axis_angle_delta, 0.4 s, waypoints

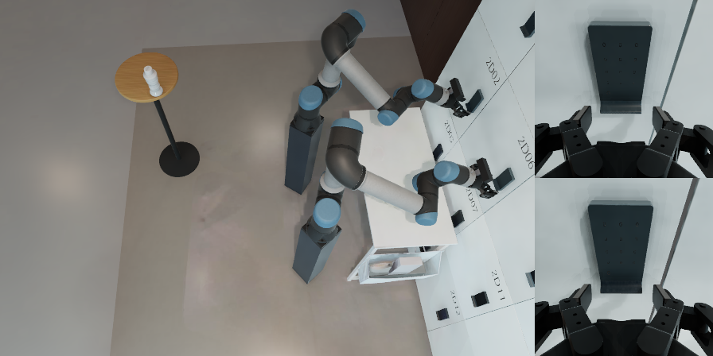R -639 -74 404, -86 0 -50, 1 100 0, 68. L -636 307 404, -87 0 -50, 0 100 0, 68. Camera 301 950 1838, -3 -45 -89, -100 7 0

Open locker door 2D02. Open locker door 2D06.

right position: -1.5 -0.1 -0.9; rotation: 0.93 0.16 0.35 0.1
left position: -1.8 -0.1 -0.9; rotation: -0.53 0.80 0.28 0.1; gripper: 6.8
